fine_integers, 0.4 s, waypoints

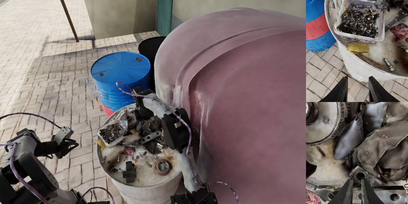R 424 -32 112, 19 9 -98, 22 -97 -5, 9. L 267 316 162, 51 -54 -67, -69 -72 6, 23. Camera -128 -63 834, 70 -4 -72, -7 -100 -2
42350,-3180,11210,-30408,-3298,-3013,856,26708,31580,16153,24212,-9281,10318,2307

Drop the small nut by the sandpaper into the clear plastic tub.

40533,13236,11232,-28183,-8304,-4956,520,26701,31596,16136,24213,-9257,10303,2216
